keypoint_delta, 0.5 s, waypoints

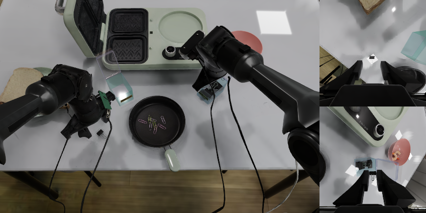R 161 569 408, 23 91 35, 70 -40 58, 17. L -175 624 272, -1 100 -1, 66 1 75, 44. Camera 680, 0 88 47, 100 0 0

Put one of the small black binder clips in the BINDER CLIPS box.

R496534506511494509489506491 L500499500505500503498500497
